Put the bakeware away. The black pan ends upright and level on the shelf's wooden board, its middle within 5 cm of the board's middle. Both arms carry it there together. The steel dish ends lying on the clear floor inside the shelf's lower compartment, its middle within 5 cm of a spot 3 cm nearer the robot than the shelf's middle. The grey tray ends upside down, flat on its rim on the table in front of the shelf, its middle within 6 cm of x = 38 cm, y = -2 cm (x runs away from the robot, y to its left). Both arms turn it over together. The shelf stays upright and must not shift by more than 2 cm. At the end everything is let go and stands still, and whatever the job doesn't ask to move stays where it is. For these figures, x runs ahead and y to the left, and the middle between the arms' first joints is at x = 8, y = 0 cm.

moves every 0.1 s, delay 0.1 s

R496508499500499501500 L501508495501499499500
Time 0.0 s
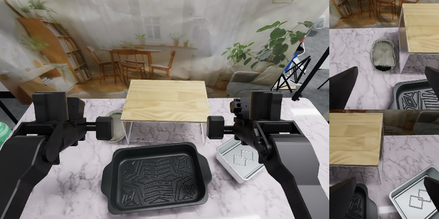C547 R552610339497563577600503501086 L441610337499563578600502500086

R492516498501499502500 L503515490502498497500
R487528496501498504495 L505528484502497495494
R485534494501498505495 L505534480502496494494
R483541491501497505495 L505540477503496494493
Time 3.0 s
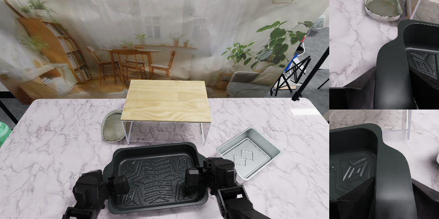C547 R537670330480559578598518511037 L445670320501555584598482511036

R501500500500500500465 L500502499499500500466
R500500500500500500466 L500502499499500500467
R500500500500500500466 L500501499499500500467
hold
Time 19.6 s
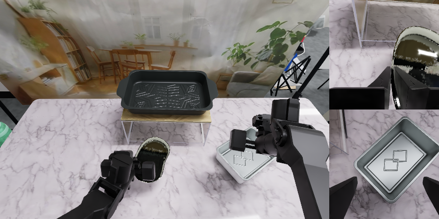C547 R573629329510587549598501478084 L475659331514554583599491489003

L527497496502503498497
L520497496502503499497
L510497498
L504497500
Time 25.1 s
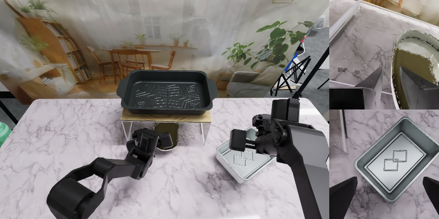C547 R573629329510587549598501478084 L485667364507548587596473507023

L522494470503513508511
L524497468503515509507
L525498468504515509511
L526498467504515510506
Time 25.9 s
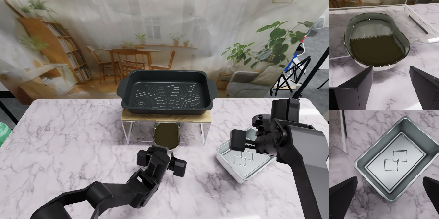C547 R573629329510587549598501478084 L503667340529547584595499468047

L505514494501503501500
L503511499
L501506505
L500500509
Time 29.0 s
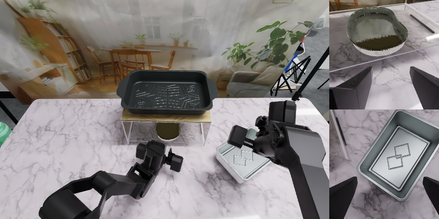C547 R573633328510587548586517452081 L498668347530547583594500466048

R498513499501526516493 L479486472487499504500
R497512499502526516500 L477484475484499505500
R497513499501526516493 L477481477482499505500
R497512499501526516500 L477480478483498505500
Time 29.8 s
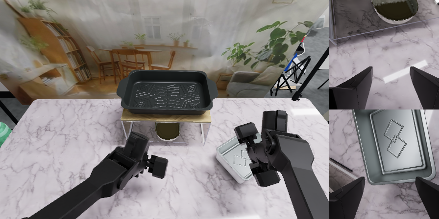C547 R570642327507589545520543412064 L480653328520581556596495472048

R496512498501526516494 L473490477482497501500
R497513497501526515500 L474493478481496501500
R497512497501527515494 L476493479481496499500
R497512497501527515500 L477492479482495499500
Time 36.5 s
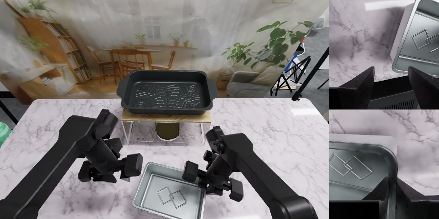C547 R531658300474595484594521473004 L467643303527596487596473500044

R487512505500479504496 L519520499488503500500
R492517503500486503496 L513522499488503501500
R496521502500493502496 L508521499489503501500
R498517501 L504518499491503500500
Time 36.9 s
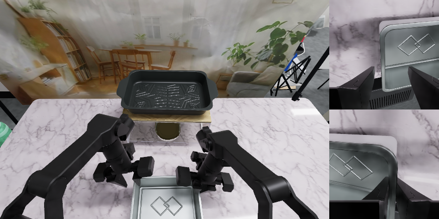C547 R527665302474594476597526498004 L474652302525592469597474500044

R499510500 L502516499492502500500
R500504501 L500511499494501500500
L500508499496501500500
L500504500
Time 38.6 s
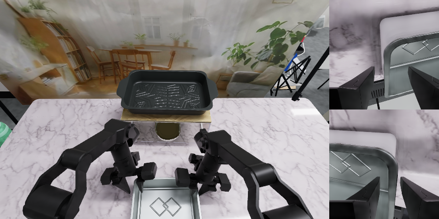C547 R526668302475590464597526499025 L474665301524584452596474501044

R500499499485495500500 L501512497496501500500
R500500499488495500500 L501509497497501500500
R500500500494498500475 L500505498498500500460
R500500500498500500475 L500501499500500500460
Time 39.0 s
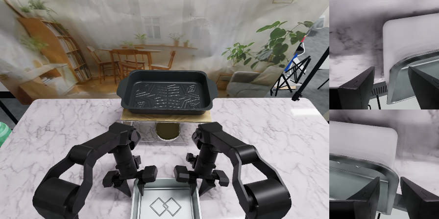C547 R527668302478582448596526501010 L474669300523582448596474502029

R500499501500500500490 L500500500500500500471
L500500500500500500492
L501500500500500500495
L500499500500500500495
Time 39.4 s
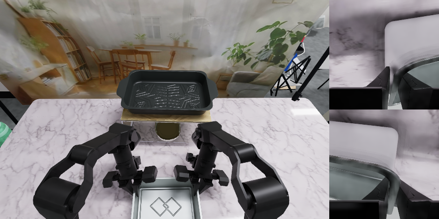C547 R527668302478582448597526500004 L474669300523582448597474502005

L500500500500500499495
hold
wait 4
R500494501503500500496 L500494501503500500495
R500489501507500500496 L500489502507500500495
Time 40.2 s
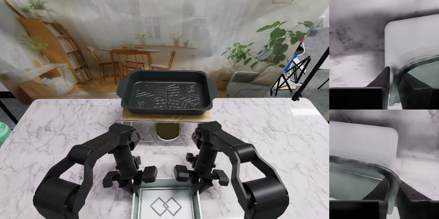C547 R527667302478583449597526501004 L474668300524583449596474502005

R500483504513500500496 L500483505513500500495
R500481506517500500496 L500481506517500500495
R500479510522500500496 L500478510523500500495
R500478511525500500496 L500478512525499500495
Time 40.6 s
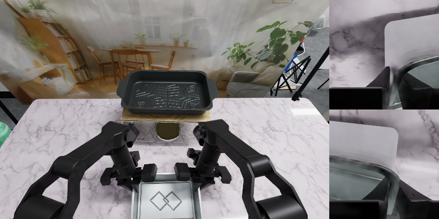C547 R527660304478592468596526507004 L474661302523592469597474496005

R500480513526501500496 L501479514526500500495
R501482513526501500496 L500481515526500500495
R501485514526500500496 L500485515526500500495
R501488515526500500496 L500487516527499500495
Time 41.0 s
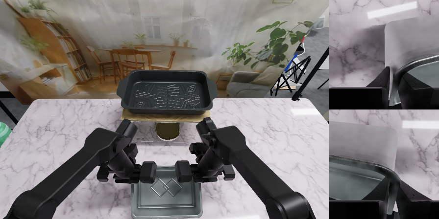C547 R527653309477597499596523514004 L474654307523597499597478488005

R500492516526501500496 L501491517527499500495
R500494516526501500496 L501493517526500500495
R501497516526501499496 L501496517526500500495
R501499517526501499496 L500498517526500499495
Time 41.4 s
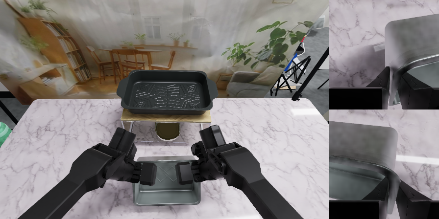C547 R527650315477590538596516521004 L474651315522590538597485480005

R501502517526500500496 L501500518526499499495
R501503517526500500496 L501501518526499500495
R501504517526501500496 L501501518527500500495
R500503517526501500496 L501501518527500500495
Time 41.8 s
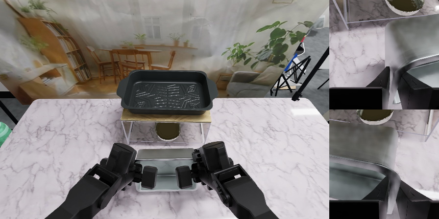C547 R527651322477570567596507525004 L474653322521570568597494476005

R501502518526500500496 L501501518526500500495
R501502518526500500496 L501500518526500499495
R501502517526501500496 L500503517526500499495
R501503516526501499496 L500504516525499500495
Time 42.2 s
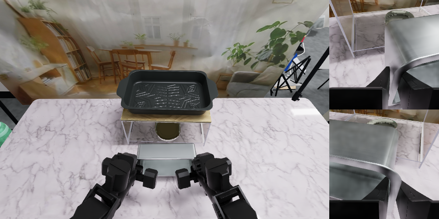C547 R527653329477542588597498526004 L475654329522541588597503475005

R501504514522500500496 L500504514522499500495
R501504512519500500496 L500505512518499500495
R501505509514500500496 L500507508513500500495
R501505505510500500496 L500506506510500501495
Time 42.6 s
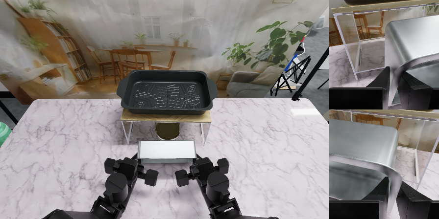C547 R527654335477516596597491524004 L475654335521515597597509477005

R500505499504500500496 L499506499505500500495
R500508492 L500509492
R500508490497500500496 L500510490497500500495
R500512489496500500496 L500513490494500501495
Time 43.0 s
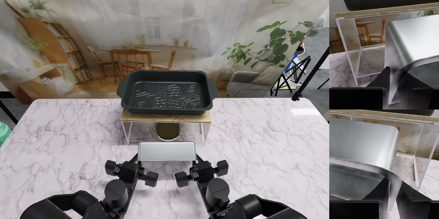C547 R527655333477511597597490524004 L475655334522509597597510478005

R500511490496500500496 L500511490496500501495
R500511489496500500496 L499511489
R500507493497500500496 L499510492
R500504497 L500505497
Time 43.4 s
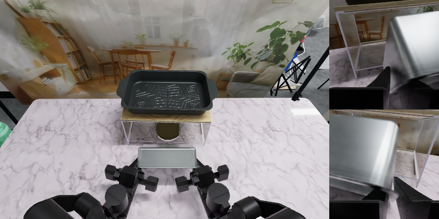C547 R527657330478514596597491524004 L475657330521512597597510478004

R501504499 L499505499
R501504499 L499504499
R501504499 L499504499
R500503499 L500504499
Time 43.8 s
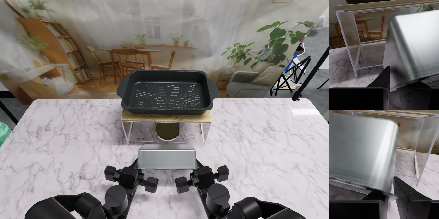C547 R527657330477514596597491524004 L475657330521512597597510478004

R500503499 L500504499
R500504499 L500505499
R500503498498500499526 L499504499498500501526
R501503499498500499526 L499504499498500501526
R500503499499500500521 L500505499498500501521
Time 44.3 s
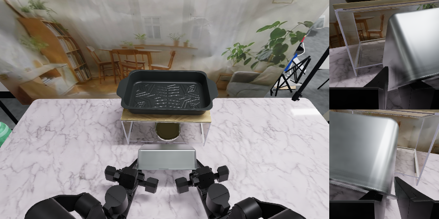C547 R528660330478519596597490524029 L475661329522517596596511476030

hold
hold
hold
hold
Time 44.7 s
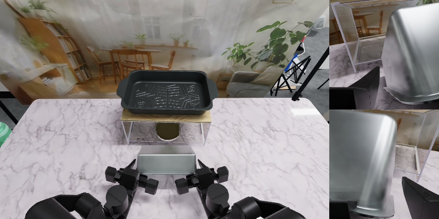C547 R527659330478518596597491524030 L475660330522516596597511476030

hold
R501502497498500500500 L499502497499501500500
R502505494497500499500 L498504494498501500500
R503507491493499499505 L498506492497502500504
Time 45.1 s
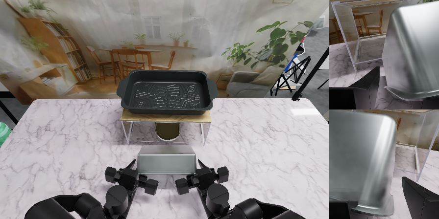C547 R528660329478520595597491524030 L474661329522517596596511476030

R504508490489497498505 L497506492496503500500
R506510490488496498507 L496506492494505500506
R506510490489496499500 L495508491493507501500
R506507491492496500506 L494510492491507501506
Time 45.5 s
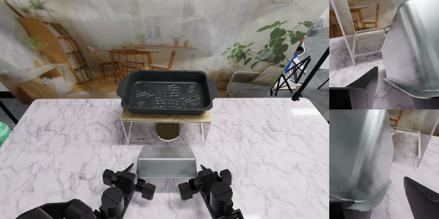C547 R530663325475534591595493529037 L473664325528525593595508469036

R506508492493495500500 L494510492489508501500
R508510494493494500506 L493511494491510501506
R509512495493493500500 L493513496494511500500
R508514497494495501500 L494513498497509499500
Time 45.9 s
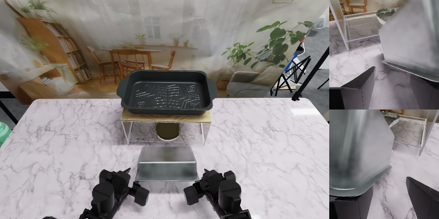C547 R534667322468543584593497536043 L470668323539535585590503457043

R506515499496496502500 L495515499496507499500
R504514498495498501500 L495516498494503500500
R503515496493500499500 L497516496493501502500
R500514495494500498500 L499515494494500503500
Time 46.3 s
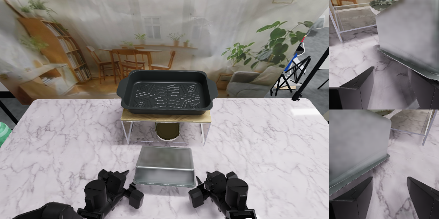C547 R536672321465547581592501540043 L468673322544540580588500452043

R500513495495500498500 L499514495495500503500
R500509496497500499500 L500510496496500502500
R501507496497500499500 L500507496496500502500
R500504498 L500504498
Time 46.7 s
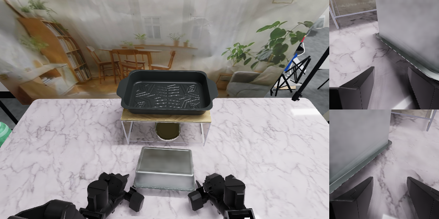C547 R536677319466554577592502539043 L468678319543548577588499452043

hold
hold
hold
hold
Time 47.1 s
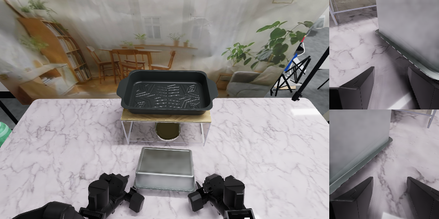C547 R536677319466554577592502539043 L468678319542549577588499452043

R503500498499500499500 L498500498
R505500496 L495500496499500501500
R506500495498500499500 L494500496497500502500
R505500495497500499500 L494500496495500503500
R507500494497500499500 L494500494496500502500
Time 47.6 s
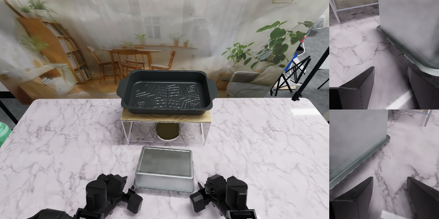C547 R538677317468557575592501539043 L465678318540552575588500453043

R508500494 L492500494498500501500
R508494498498501499500 L489495500498498501500
R508488503498502499500 L487489505498497502500
R512478503497504499500 L481478506496494502500
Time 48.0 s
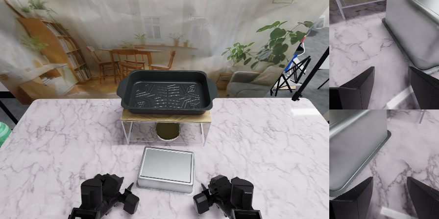C547 R541675316469560574593502537043 L462677317538556574589499455043

R515470501497505499500 L474470505495491503500
R515463491496506498500 L471463493494489503500
R515459483496507498500 L470460481494489503500
R512465477496506499500 L476464474495491502500
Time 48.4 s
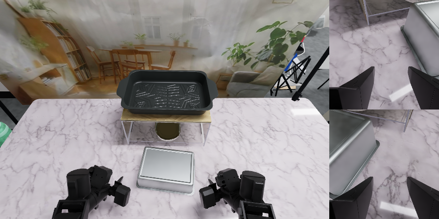C547 R547661314477564573596501529043 L451663315525563574595500467043

R508471475497505499500 L482471470495493501500
R504479478498503499500 L489479473496495501500
R503485481498503499500 L492485476497495501500
R501492489 L497492487
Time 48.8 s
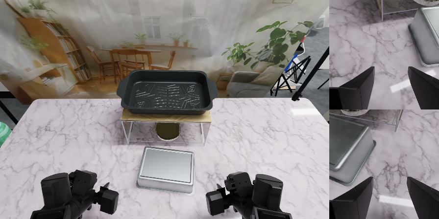C547 R550652306481567572597501524043 L446654306519567572597499474043

R500497496 L499498496
L500500500
hold
hold
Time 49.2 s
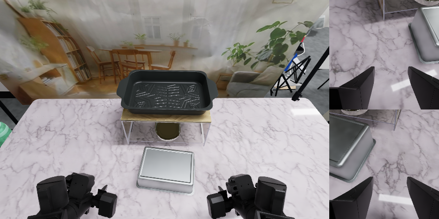C547 R550651304482567572597501523043 L445652304518567572597500476043

hold
hold
hold
hold
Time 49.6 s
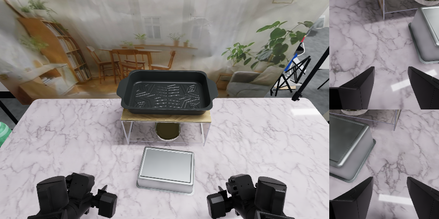C547 R550651304482567572597501523043 L445652304518567572597500476043

hold
hold
hold
hold
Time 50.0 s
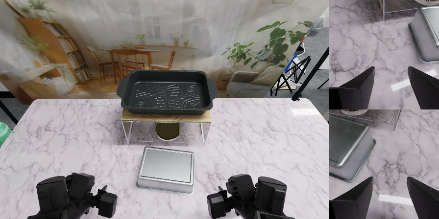C547 R550651304482567572597501523043 L445652304518567572597500476043

hold
hold
hold
hold
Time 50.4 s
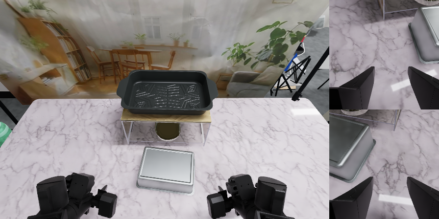C547 R550651304482567572597501523043 L445652304518567572597500476043

done
